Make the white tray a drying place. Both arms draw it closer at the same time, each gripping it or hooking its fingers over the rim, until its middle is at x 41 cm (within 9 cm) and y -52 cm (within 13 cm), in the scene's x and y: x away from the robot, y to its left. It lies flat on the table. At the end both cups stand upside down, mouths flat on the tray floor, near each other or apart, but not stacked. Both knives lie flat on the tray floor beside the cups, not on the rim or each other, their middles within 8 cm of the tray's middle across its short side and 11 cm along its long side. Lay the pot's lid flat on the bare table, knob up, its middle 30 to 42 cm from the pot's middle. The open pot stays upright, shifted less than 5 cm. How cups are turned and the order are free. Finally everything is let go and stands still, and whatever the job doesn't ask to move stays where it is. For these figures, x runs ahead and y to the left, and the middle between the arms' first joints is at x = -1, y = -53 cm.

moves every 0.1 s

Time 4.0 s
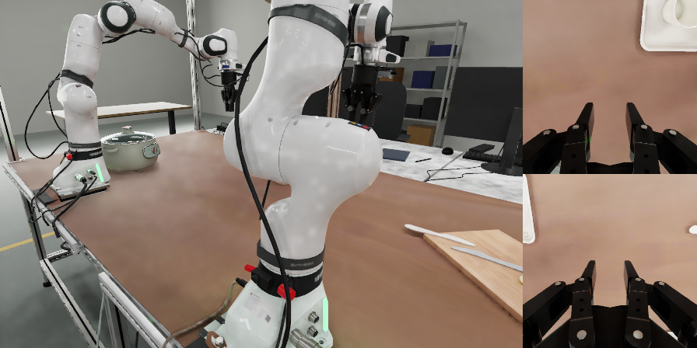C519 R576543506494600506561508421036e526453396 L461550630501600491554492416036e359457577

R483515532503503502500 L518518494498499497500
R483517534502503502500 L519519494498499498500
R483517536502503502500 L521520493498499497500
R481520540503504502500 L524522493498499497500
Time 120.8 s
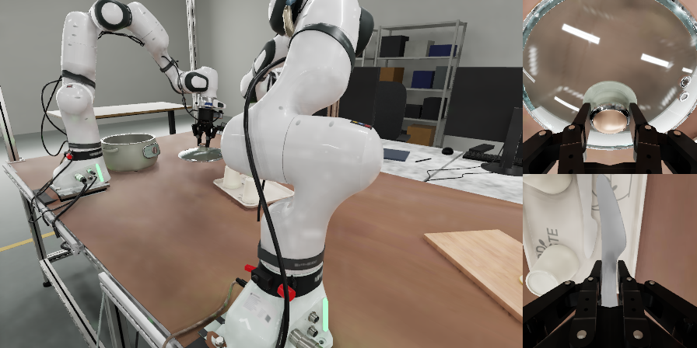C519 R506588539498600499583502556020e529477430 L429591615490598483591503460041e357454570

R484529525500503498490 L503524501497499497490
R492538518500503498490 L502523501497499497490
R499543512500502498490 L501520501497500497490
R503532510 L500513501497500498490
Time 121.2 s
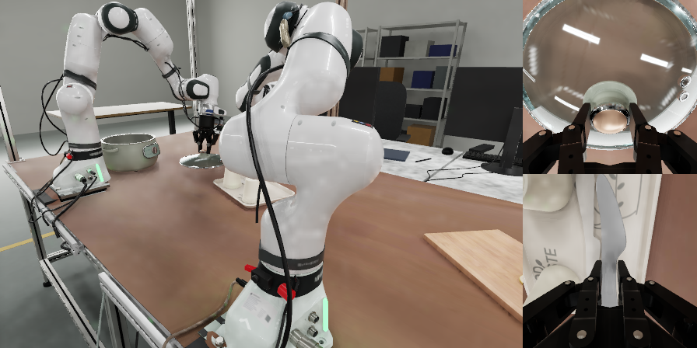C519 R502599543498600497584503555020e527485436 L430598615490598483591503460041e361457572

R503527509502502498490 L500509501497499498490
R503520509503502498490 L501506501497499497490
R503517508503502498490 L501504502498499497490
R502515507503502498490 L501504502498499497490
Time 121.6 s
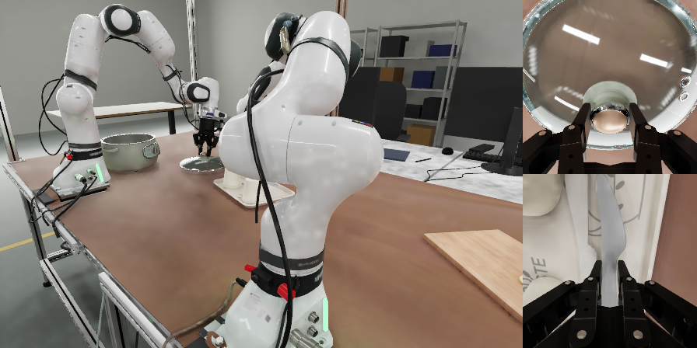C519 R502607543498600497584503554020e527490439 L430601615489598483591503460041e363458573

R502512507503501498490 L500503501497499497490
R502510507503501498490 L500503501497499497490
R502508507503501498490 L499503501497499497490
R502507507502502498490 L499503502497499497490
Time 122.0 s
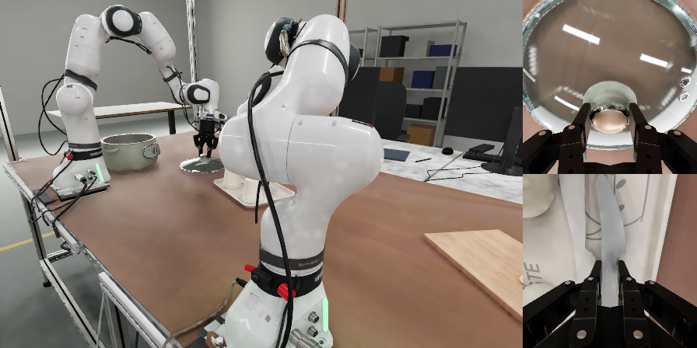C519 R502611543498600497584503555020e527492440 L430603615490598483592503460041e364459573

R502506507502502498490 L499504501497500497490
R502506507503502498490 L499504501497500497490
R502505507503501498490 L499503502498499497490
R502502507503501499490 L499501502498499498490
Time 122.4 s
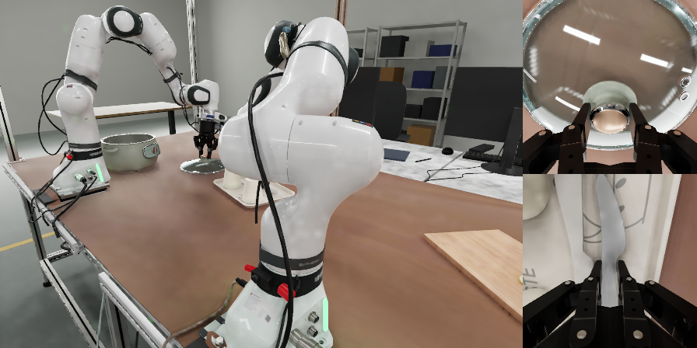C519 R502614543498600497584503555020e527493441 L430604615490598483591502459042e365459573

R502500507503501499490 L498501502498499498490
R502498507503501499490 L498501501497499498490
R502497507502501498490 L498501501497499498490
R502497506502501498490 L498501501497499498490
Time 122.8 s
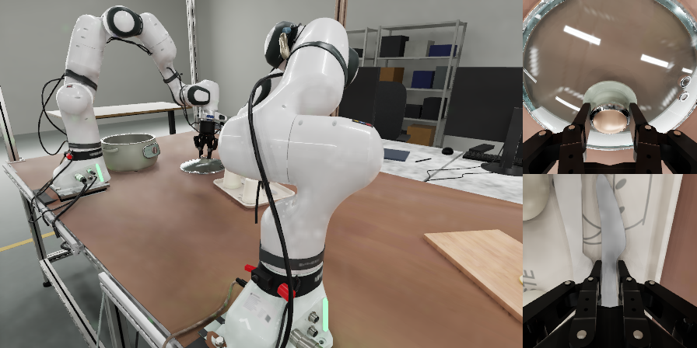C519 R502614544498600497584503555020e527493441 L430604615490598482591501460042e365459574

R502497506502501498490 L498501502
R501498504 L498500503
R500498503 L498499502
R499499502
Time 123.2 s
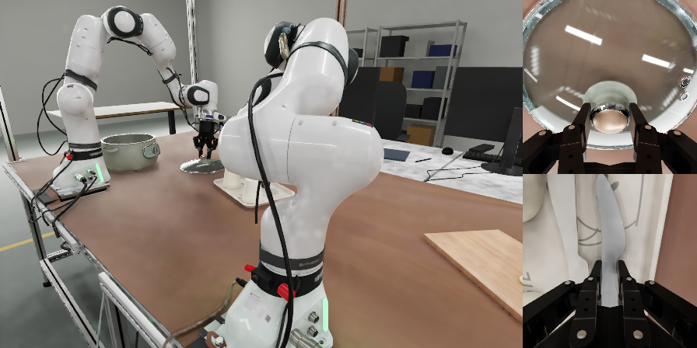C519 R503614545500600498584501554020e527493441 L430604616492598480592500460041e364460574

hold
L500499498
L500499498
L500499498
L500499498
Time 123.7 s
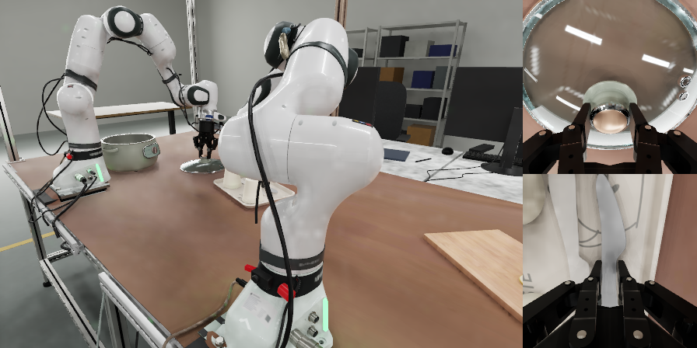C519 R503614545500600499584500554020e527493441 L430604616492598480592500460041e364460574

hold
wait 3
R501500499500500501514 L499499499500500500525
R501500499500500501512 L499499499500500500525
R501500499500500501512 L499499499500500500525
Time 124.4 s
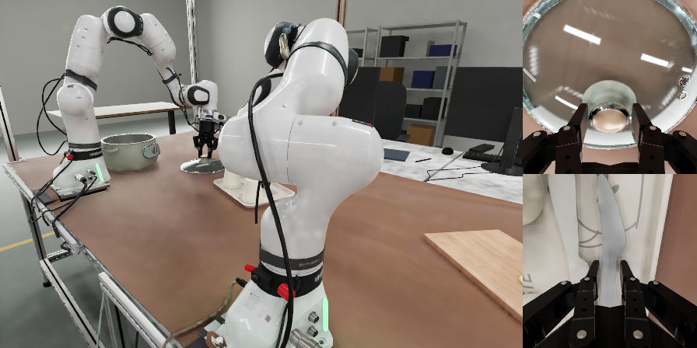C519 R503614545500600499584501554030e527493441 L430604615492598480592499460054e364460574

R500500499500500500506 L499500499500500500518
L498500501501499501506
L498499501
L498499501
L498500501
L498499501
L498499501
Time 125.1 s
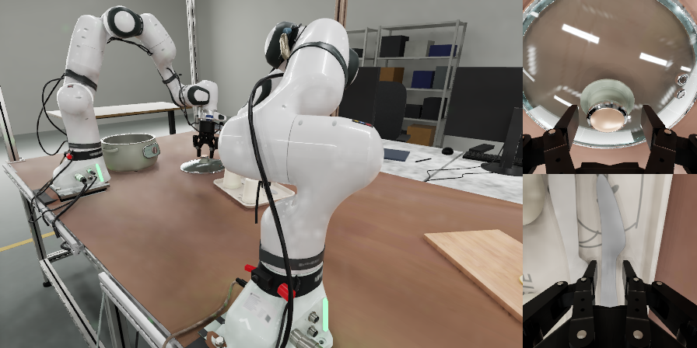C519 R503614545500600499584501554032e527493441 L430604615492598480592499460066e364460574

L498500501
L498499501
R500487499 L498489501
R500475499 L498478501
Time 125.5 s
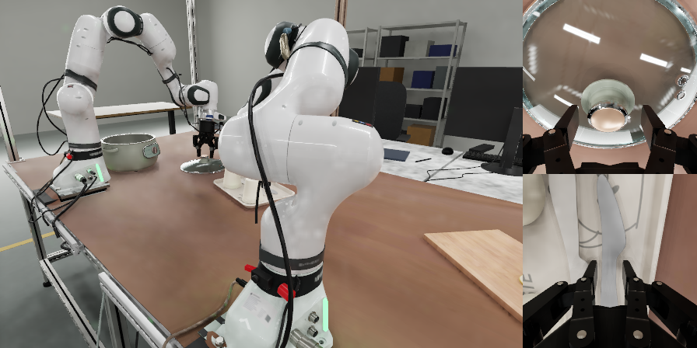C519 R502613545500600499584501554032e527493441 L430603615492598480592499461066e363459574

R501454499 L497460501
R503435498 L497446501
R506422494 L495436501
R507417490 L493433501
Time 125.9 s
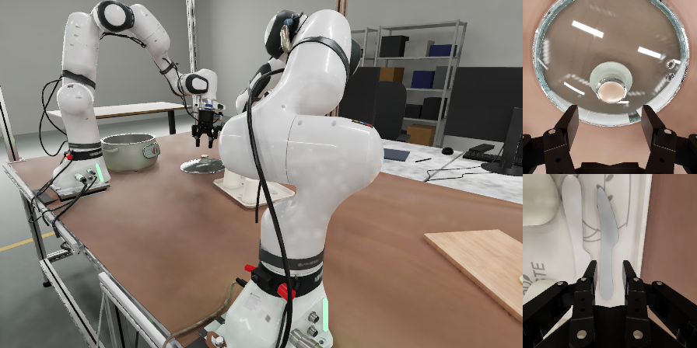C519 R503599547501600501584498554032e527487438 L429589616492598480592500461066e356454571

R509419485 L490435502
R511423480497500502500 L487438502
R512436478497499502500 L488450503
R511448477497499503500 L490460503
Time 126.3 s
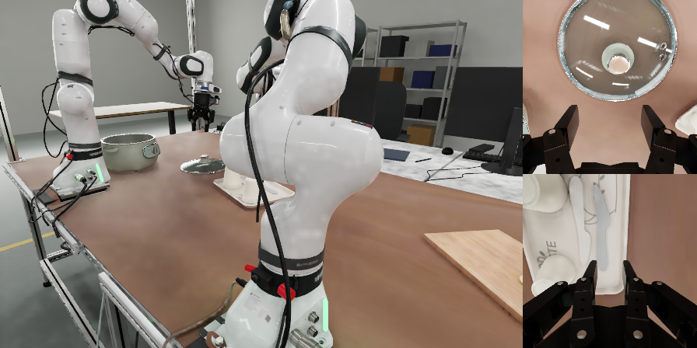C519 R507577546502600501585498553032e527478431 L425571616492598480592499461066e345449567

R506468479497499503500 L495477503
R501483482497499503500 L498490502
R498493484497498503500 L501499502
R496496486497498503500 L502502502
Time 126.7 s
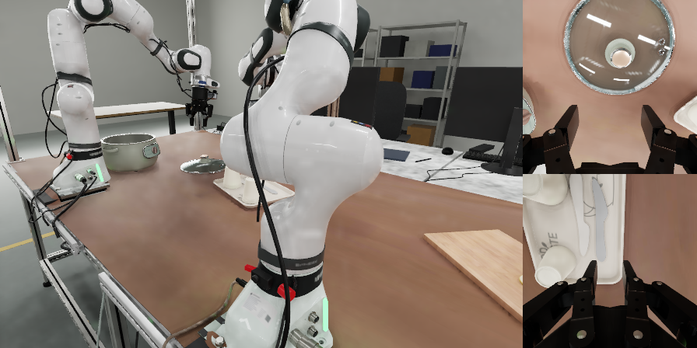C519 R509572544502600501585498553032e527475428 L424566616493598480592499461066e341448565

R496495487497498503500 L502502502
R497494489498499503500 L502502502
R498493490 L502502502
R500493492 L503502501
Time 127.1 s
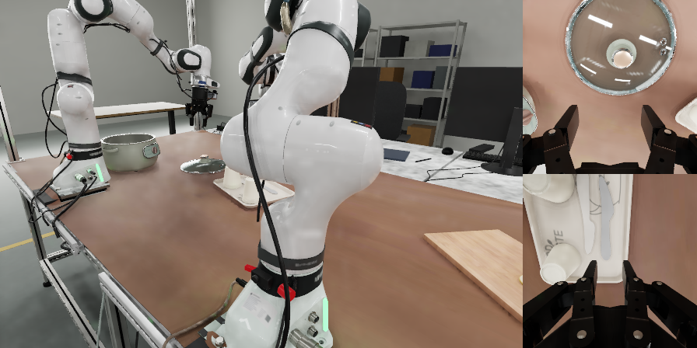C519 R507572542499600499585501553032e527474427 L424566617492598481592500461066e341448565

R501495494 L503502501
R500498497 L503502501
L503502501
R500502501 L503502501
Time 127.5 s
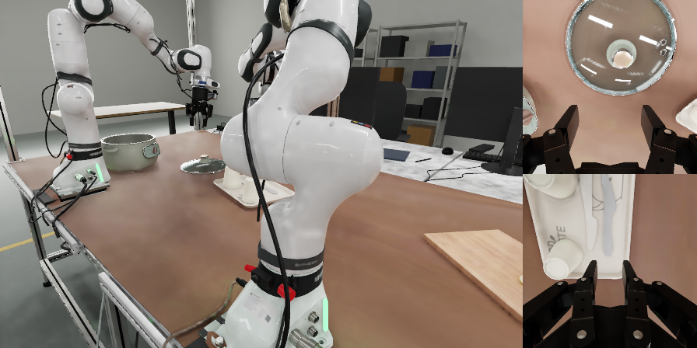C519 R507570540500600499584501554032e527472426 L424566617492598481592500461066e342448565

R501502503 L503502501
R501502503 L502501501
R501502503
R500501503
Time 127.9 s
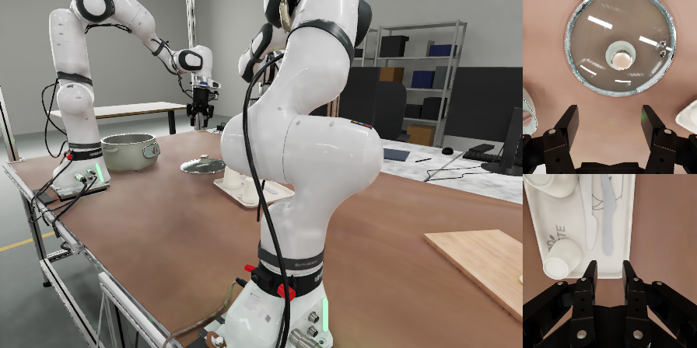C519 R508571540500600499584501554032e527472426 L425567617491598481592500460066e343449566

R500501503
R499501503
R499501503
R499501503
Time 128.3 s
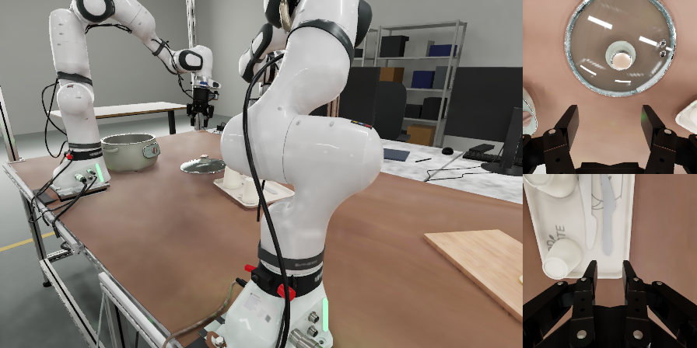C519 R508571540500600499585501553032e527472426 L425567617491598481592500460066e343449566

R499501503
R499501503
R499501503
R499501503
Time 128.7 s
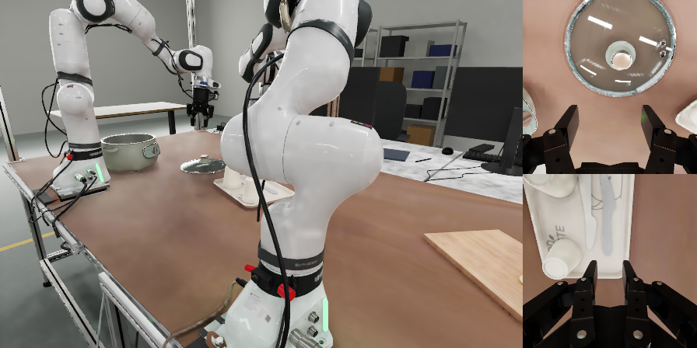C519 R508571540500600499585501553032e527472426 L425567617491598481592500460066e343449566

R499501503
R499501503
R499501502
R499501502
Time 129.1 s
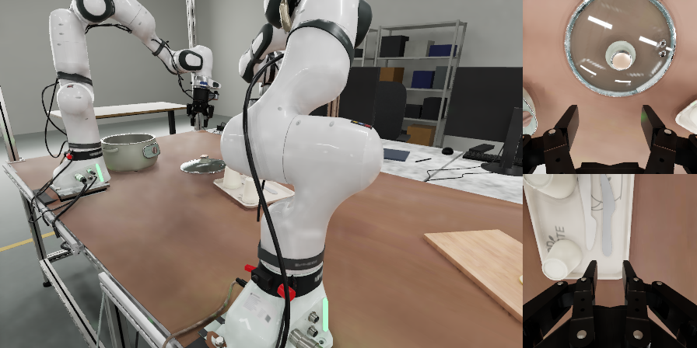C519 R508571541499600499585501553032e527472426 L425567617491598481592500460066e343449566

R499500502
done
